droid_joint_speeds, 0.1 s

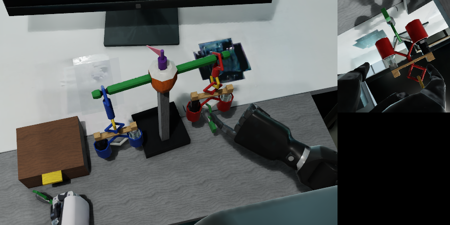R joints -34 -53 53 -25 -88 11 4, 441 -134 161, 87 13 -48, 9 90 43, 84, tips 3 68 175, 4 173 181, -7 91 119, -27 92 121, -46 95 119. L joints -5 41 -42 -20 133 7 -34, 379 295 13, 56 66 -50, 77 -63 2, 7, tips 14 109 162, 16 143 168, 22 103 108, 41 105 108, 58 110 104. Camera 107 80 868, 47 -10 -88, -20 -98 0

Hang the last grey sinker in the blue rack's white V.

[0.58, 0.02, -1.00, -0.09, 0.35, -0.10, -0.12, 0.06, 0.000, 0.000, 0.000, 0.000, 0.000, 0.000, 0.000, 0.000, 0.000, 0.000, 0.000, 0.000, 0.000, 0.000, 0.000, -0.03, 0.02, 0.03, -0.05, -0.06, -0.03, -0.02, 1.00, 0.000, 0.000, 0.000, 0.000, 0.000, 0.000, 0.000, 0.000, 0.000, 0.000, 0.000, 0.000, 0.000, 0.000, 0.000]
